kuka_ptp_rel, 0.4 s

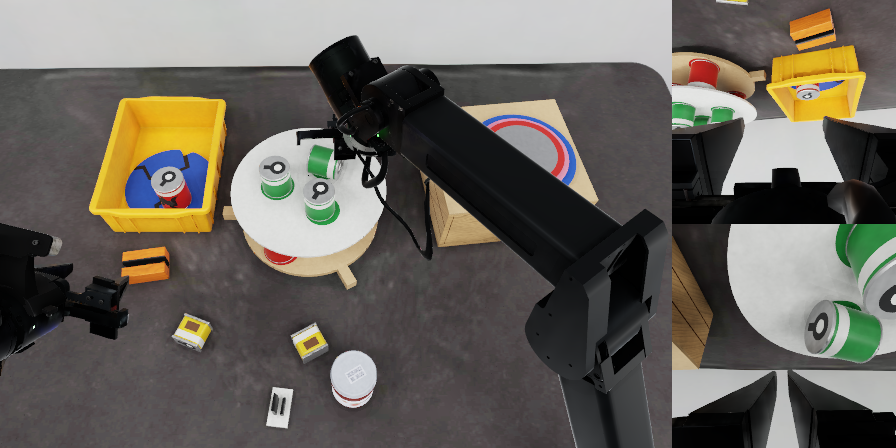R joints 34 126 121 -53 17 27, 485 -36 160, 56 5 -83, -6 100 1, 8. L joints -1 46 47 -45 9 9, 257 270 202, 68 -18 -71, 26 97 1, 64. Camera 6 -3 734, 51 0 -86, -1 -100 -1

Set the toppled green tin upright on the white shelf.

R: PTP_REL {A1 -3.57, A2 -4.76, A3 -7.68, A4 6.94, A5 -13.30, A6 -14.81}
R: GRIP(36.3)
L: GRIP(64.5)
